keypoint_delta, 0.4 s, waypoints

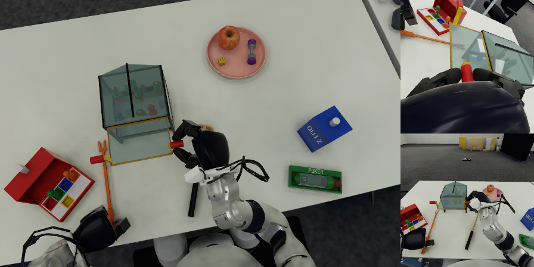R -55 570 154, -84 51 19, -7 -45 89, 16, tips -19 73 128, -18 95 123, -47 35 52. L -248 742 -24, -5 98 22, 97 -1 23, 14, tips 20 75 129, 16 92 128, 49 36 55. Camera 755, 0 95 30, 100 0 0

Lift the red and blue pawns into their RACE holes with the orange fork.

R498505501501497508503512480i500500500 L500500500486500497514500503
